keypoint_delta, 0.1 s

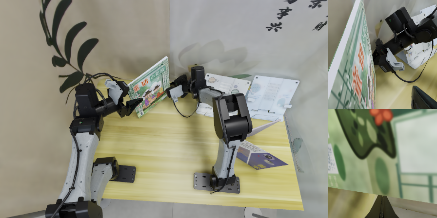R 52 822 490, -70 55 46, -28 -80 53, 0. L -102 624 325, 77 30 57, 61 -8 -79, 61. Camera 863, 2 92 39, 100 -2 0

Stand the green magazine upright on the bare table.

R497498495501500503502500503 L503498496499504503489506506
